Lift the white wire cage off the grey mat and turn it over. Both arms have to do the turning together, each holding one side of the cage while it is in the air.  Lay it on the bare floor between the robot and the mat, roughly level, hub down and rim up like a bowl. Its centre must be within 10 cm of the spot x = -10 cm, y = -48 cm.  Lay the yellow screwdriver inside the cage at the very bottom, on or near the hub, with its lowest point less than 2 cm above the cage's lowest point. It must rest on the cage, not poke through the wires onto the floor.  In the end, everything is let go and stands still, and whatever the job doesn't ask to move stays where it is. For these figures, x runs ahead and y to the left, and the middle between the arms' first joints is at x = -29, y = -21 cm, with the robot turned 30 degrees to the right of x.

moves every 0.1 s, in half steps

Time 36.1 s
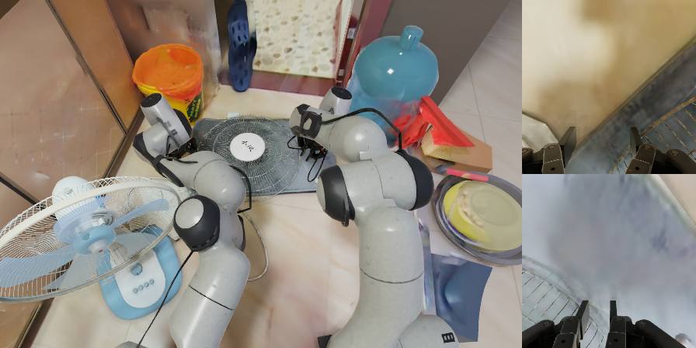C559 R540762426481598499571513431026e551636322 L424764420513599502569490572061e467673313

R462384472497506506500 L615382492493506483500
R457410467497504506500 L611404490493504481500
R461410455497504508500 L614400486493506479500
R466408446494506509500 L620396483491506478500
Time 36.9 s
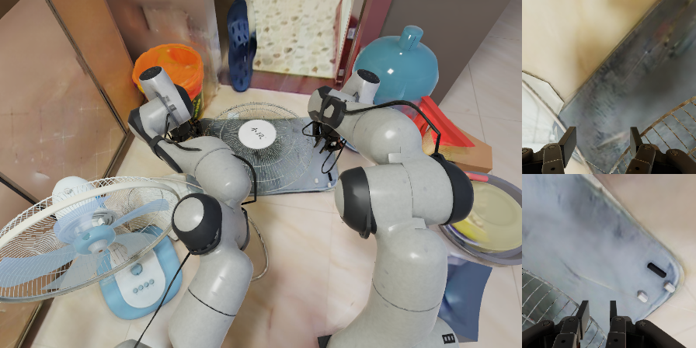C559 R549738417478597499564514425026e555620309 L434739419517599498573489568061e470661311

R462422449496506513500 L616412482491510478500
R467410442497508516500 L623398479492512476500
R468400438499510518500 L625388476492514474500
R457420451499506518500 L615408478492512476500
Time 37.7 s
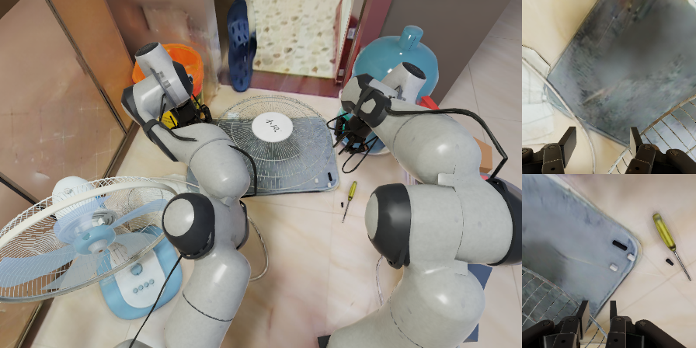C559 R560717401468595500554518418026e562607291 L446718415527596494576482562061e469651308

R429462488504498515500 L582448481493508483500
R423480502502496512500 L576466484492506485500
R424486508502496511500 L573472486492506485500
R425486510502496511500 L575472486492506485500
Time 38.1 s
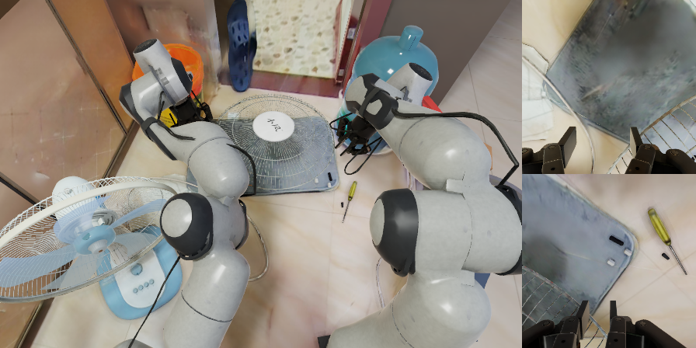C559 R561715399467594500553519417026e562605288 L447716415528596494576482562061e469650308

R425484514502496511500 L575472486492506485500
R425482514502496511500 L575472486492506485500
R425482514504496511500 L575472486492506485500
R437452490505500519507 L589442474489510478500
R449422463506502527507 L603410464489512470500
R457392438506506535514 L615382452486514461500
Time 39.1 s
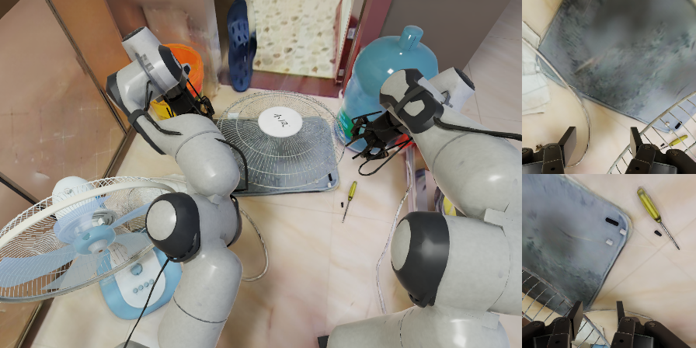C559 R565700388451587506543529414043e566601274 L452703408539591487576475559061e464644306

R442416446509500534506 L606394456491510458500
R441412442510500538508 L609388453489510454500
R438428458509498532507 L604402458491510458500
R441418450510500536507 L607392453489510456500
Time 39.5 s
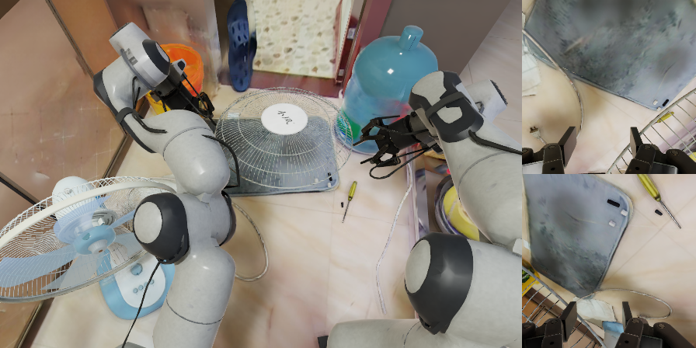C559 R567691380440579511534537414053e567599264 L455695404550585484574468559061e461641305

R440412446512500540507 L612382447488510451500
R438428458511498534507 L607396455489508458500
R441422450512498536507 L610386449487508453500
R436442467508496526500 L602404458488508464500
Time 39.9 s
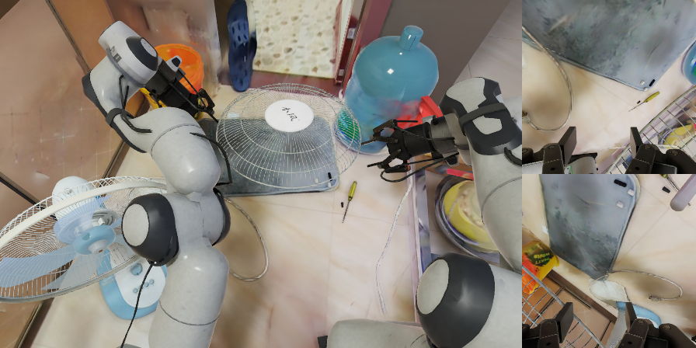C559 R568682373429569517524546415060e568598256 L459687400560578482570460558061e458638304

R439430462511496532500 L608392449487508457500
R437446476508494526500 L600406456488508464500
R441432466511494532500 L610392447485508457500e497472483
R439446476508492526500 L603404454486508463500e503476484
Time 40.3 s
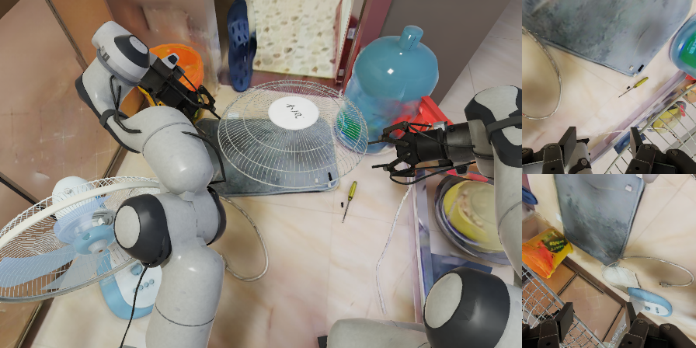C559 R569676368422559522516552416060e569598251 L462681397568571480566454559061e456637304

R442432468511494532500 L612394445485510457500
R437446478508492526500 L601410452485510465500
R440434470509494532500 L611396443484510459500
R437450478506492523500 L603406450485510465500
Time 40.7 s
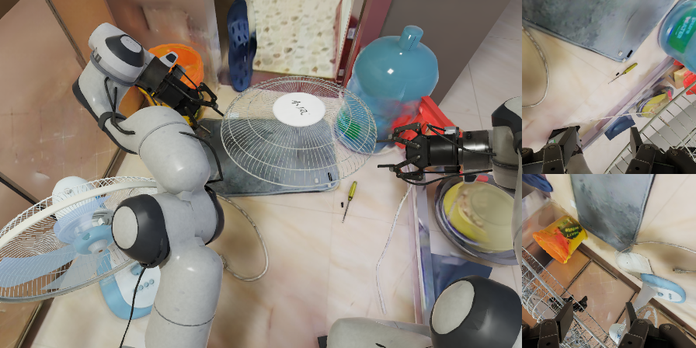C559 R571668365416547527506558419060e570598247 L466676395574563478562449560061e455636303

R444438471509494530500 L616390444485510457500
R441454478507492521500 L608400449486510463500
R438468484506490515500 L601410452487510468500
R442458481507492521500 L610398447484512463500
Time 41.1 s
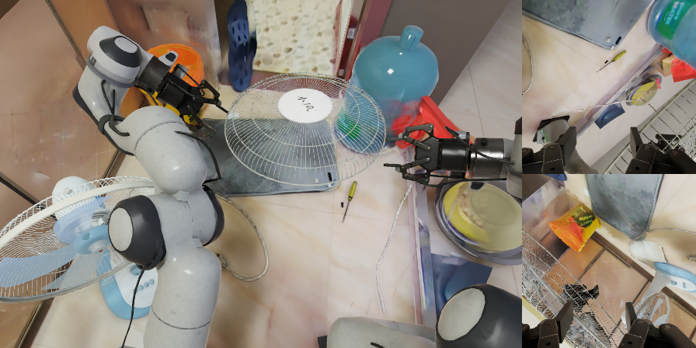C559 R572662362413537531498561421060e570599244 L470671393580556477556444561061e455634302

R440466484505490517500 L603406450485512467500
R449450478510494524500 L622390445482514461500
R446464481507494517500 L614400448485514467500e522474479
R439476486504490511500 L603410450486514471500e521476481
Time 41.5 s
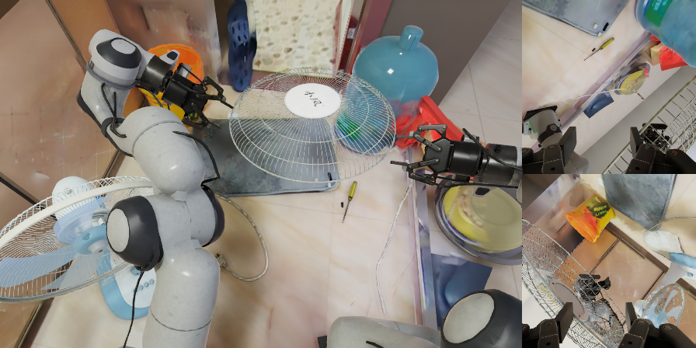C559 R575656360411526537488564424060e571599242 L475665392585547476551441563061e455634302

R444466481508494515500 L612400445485516467500
R437474486504492513500 L604412448486514471500
R450460482509500520500 L625398443483514465500
R446470485506498513500 L616408446486514471500
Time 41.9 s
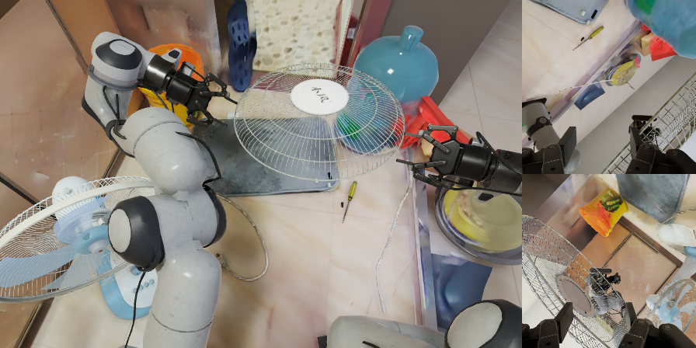C559 R578652359411517543478566428060e570599239 L479661391588540476545438564061e456633301

R441480486505494509500 L606414446486516475500
R446470483506498511500 L618402444485516469500
R439478488505496509500 L610408447486516471500
R452466486508504513500 L629396444485514467500
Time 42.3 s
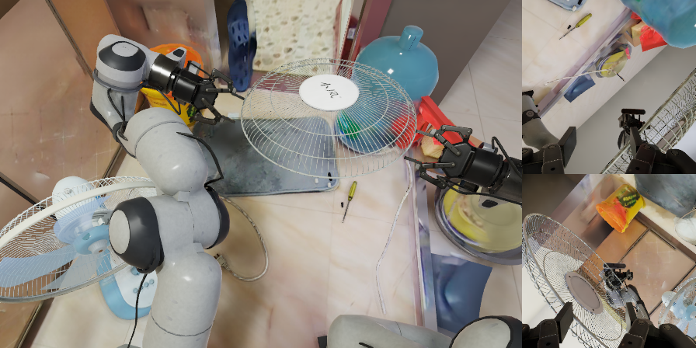C559 R581646357414509549469568434060e570600234 L484656391591533475541436565061e457632300

R445478489503500509500 L616408444486514471500
R438488492 L606416446487514478500
R446480493501502506500 L620406447488512474500
R441488501 L611412451490512476500
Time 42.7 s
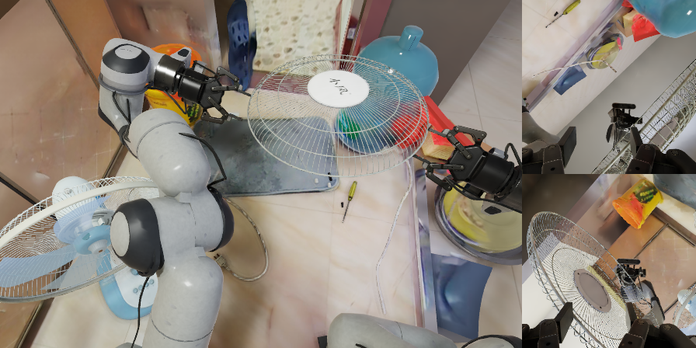C559 R584641355417500556459569440060e568602229 L490652389593526475536434566061e459630298

R453476501503508509500 L631398452489506470500
R445488499 L619408451488508474500
R437498500 L607418451489510478500
R444488497499502506500 L620410447488508476500
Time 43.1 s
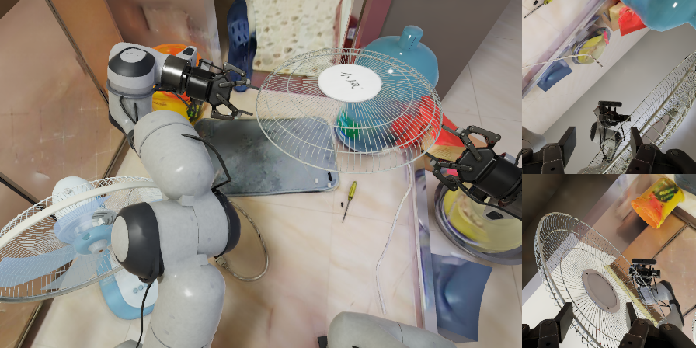C559 R588637354423492563450569447060e566603225 L495647390596519479528432568061e462626295

R439494504 L610418449489510478500
R453480503499506508500 L630404448490506472500
R445490503 L618414446490508476500
R455478503501506508500 L633404445488504472500
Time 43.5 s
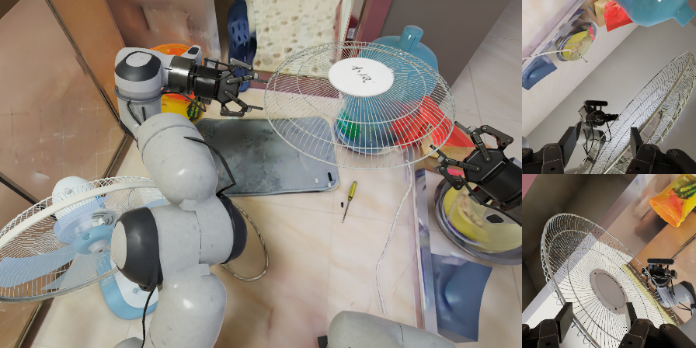C559 R592632354430484569441567455060e564605220 L502642391598512484520431570061e464623291

R445488503497500504492 L617416442490508476500e526454441
R453480504501506506492 L627406442488504472500e526448427
R442492505498500502492 L611420441490508476500
R448482506499506504500 L625414439490506474500
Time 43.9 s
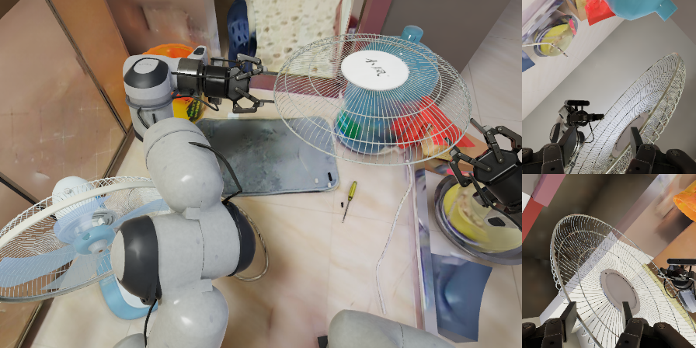C559 R597627353439475575431564465053e562607216 L508636391600503491509430571061e467618285

R438492508 L611426439491510478500
R444482507499506504500 L619418440490504474500
R448474506501510506500 L625410439489500470500
R442484509497506504493 L613420439490504474492
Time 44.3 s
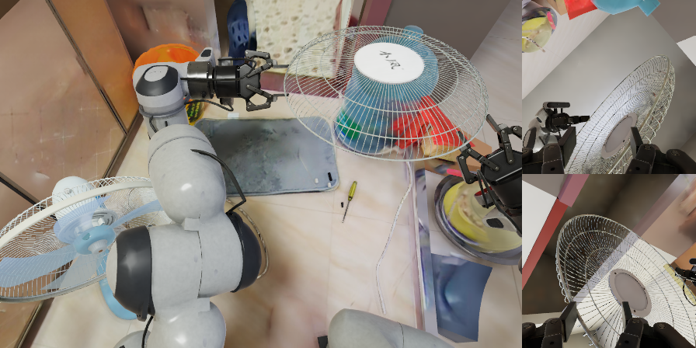C559 R602622352450467580423559476053e559610211 L516630392600494500496431572061e469614279

R444480505499508504493 L614416435489502470492
R446476505499512504493 L614412433489500466493
R433486511496504499495 L606424432490506472495
R438484510498508502500 L608422432491502470495
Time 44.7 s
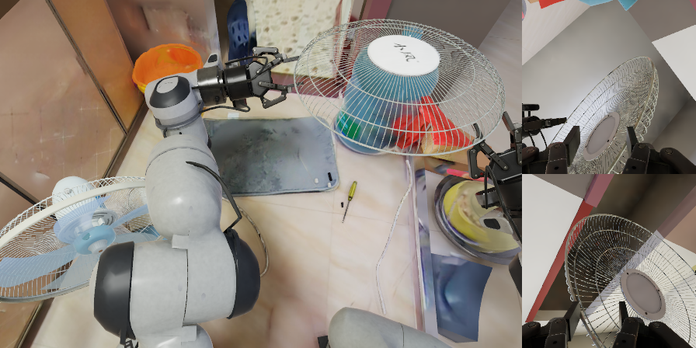C559 R606617350463459583416553489044e555613205 L521624393598482511480435574051e468609270

R438478506500512502500 L607420430493500466495
R431488513498506500500 L601430429496504473494
R434484508498510498500 L603428428497500471494
R437480504500514498500 L603426426495498469495
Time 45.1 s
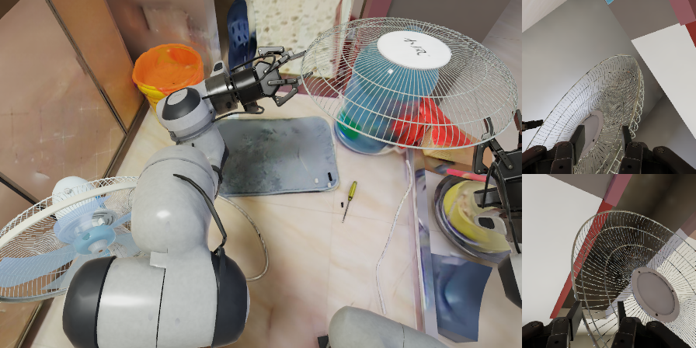C559 R609612349476453585411545500042e550618201 L525619394593471523464442573043e463605263

R439476504502520502493 L607420426496492465495
R436484506499514496493 L597430425496500473495
R437484502499514496493 L596428420498500473495
R435482502498516498495 L599422417499498471495
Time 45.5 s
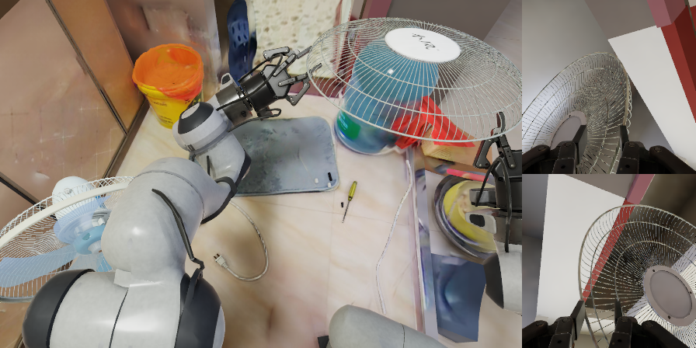C559 R611608347492448585408537514035e544623197 L528615395584461537447452570038e456601257

R434488508497510495500 L596428420502502478495
R441486505496514497500e467548468 L598426421500500478500
R434492509493506491500e480538472 L595432416505508485495
R438488508495512495500 L596428418501502482495
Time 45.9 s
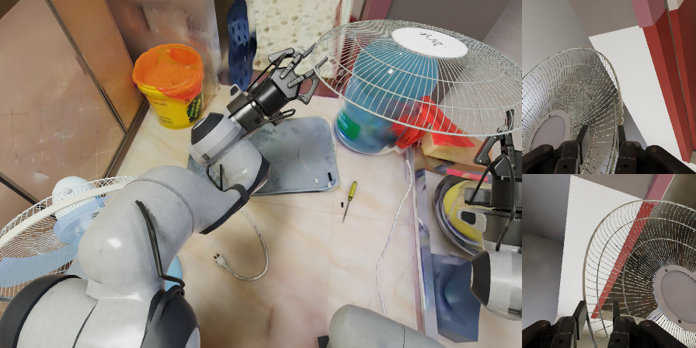C559 R613606345505446584408529525032e540627194 L530612395575454548435461565031e450600254

R442482505496516497500 L598424419499496480500
R438484510497510495492 L596428418501502484495
R444482505496514497492 L599426415501500484495
R442488509493508491492 L593428416506508491500
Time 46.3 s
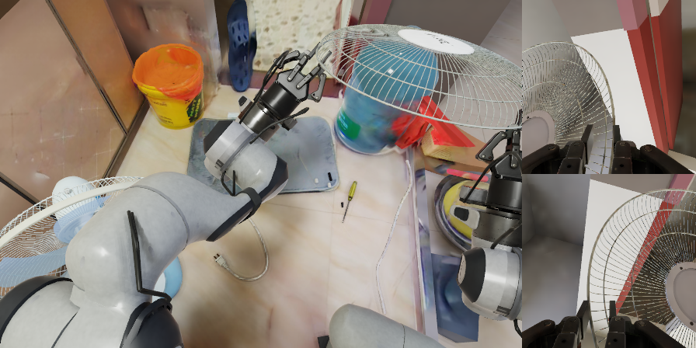C559 R615604343519445581409521536024e537630192 L531610395565451559425471559024e446599252

R435492516492502489500e486524488 L593432416507512495500e459500489
R439490512491506491500e473526492 L599430415505508493500e459500489
R439490516493504491476 L596430418507510493476
R441488515492500489476 L585432423507512495476
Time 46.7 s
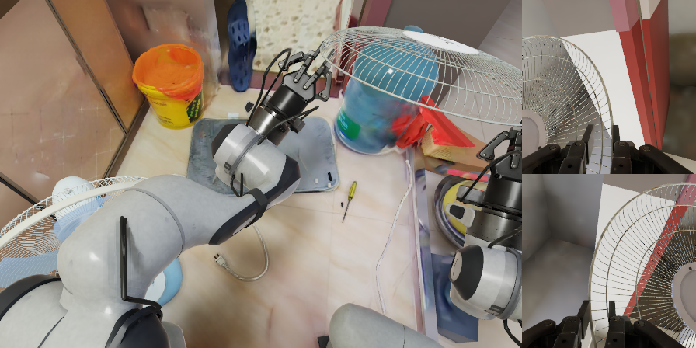C559 R617603341527445579411517542016e534632192 L532609394559451564420476554014e443599251

R443488515490496484476 L577434427511518498478
R436488522491490482491 L584436422512524500494
R438490522491488482500 L583436426512524502494
R444490519491488482500 L578438430512524502495
R449488516491488482500 L574436433512524502495
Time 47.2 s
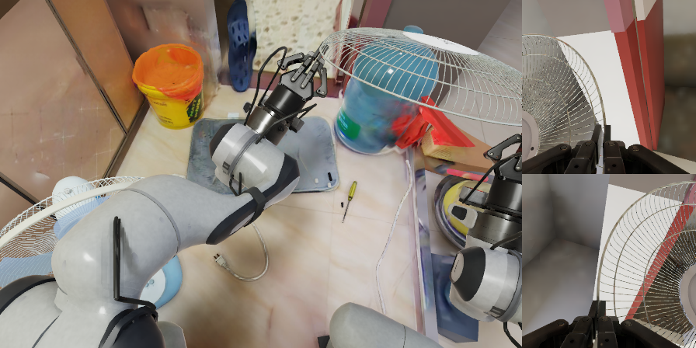C559 R618603340529445579412517544004e533633192 L531609395557451565419476554006e442599251

R451488516491488482496 L571436435512524502495
R449488516490488484496 L571436435512524502495
R448486518492488485497 L569436436512522500495
R446486518492488487497 L569436436512522500495
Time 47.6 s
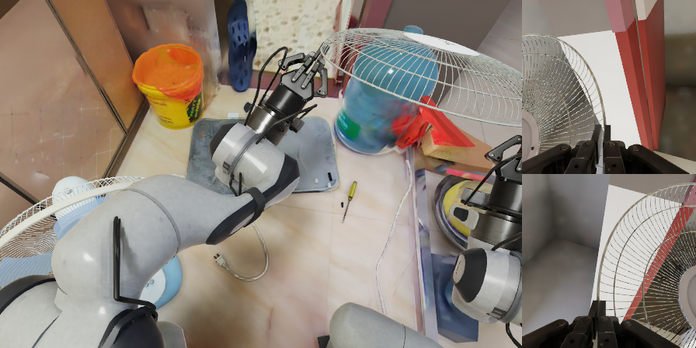C559 R618603340528446579412518544004e533633192 L531609394558451565419476554006e442599251

R446486518492488487497 L569436436512522500495e474502498
R446486518492488487497 L569436436512522500495e474502498
R446486518492488487497 L569436436512522500495
R446486518492488487497 L567434436512522502495
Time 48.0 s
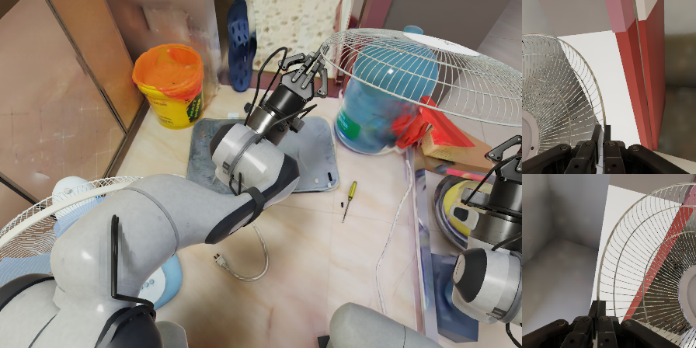C559 R618603340528446579412518544004e533633192 L531609395558450565419477554006e442600252

R446486518492488487497 L567434436512522502495
R446486518492488487497 L567434436512522502495
R446486518492488487497 L569436436512522502495
R446486518492488487497 L569436436512522502495
R453504541482482489497 L570456453505522507495
